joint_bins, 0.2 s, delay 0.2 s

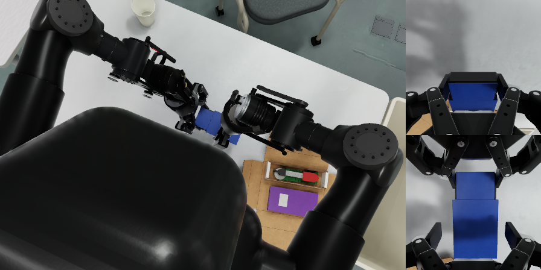R joints 81 -9 -15 86 69 -44 -13, 273 -26 144, -2 23 -97, 100 5 -1, 87. L joints -85 10 28 -90 102 -25 -4, 273 40 109, 2 -38 -92, 100 5 0, 65. Camera 89 -55 1047, 15 7 -99, 44 -90 0

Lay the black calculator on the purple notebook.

128 128 128 128 128 128 129 255 128 128 127 128 129 128 128 144
